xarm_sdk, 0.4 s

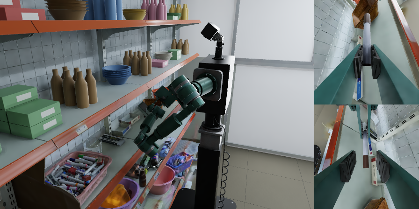R 399 -110 161, 48 68 -55, 77 -3 63, 37. L 424 -15 129, 45 -72 -53, -77 -1 -64, 14. Camera -225 1396 779, 35 -87 -34, -93 -37 0
right.set_servo_cartesian([399.4, -109.9, 160.8, 131.2, -32.7, 119.2])
right.set_gripper_position(393)
left.set_servo_cartesian([423.6, -14.9, 129.2, -129.5, -34.0, -123.3])
left.set_gripper_position(144)

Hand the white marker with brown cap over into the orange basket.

right.set_servo_cartesian([397.8, -102.8, 161.3, 131.5, -32.0, 118.9])
right.set_gripper_position(449)
left.set_servo_cartesian([423.6, -14.8, 129.1, -129.5, -34.1, -123.3])
left.set_gripper_position(0)
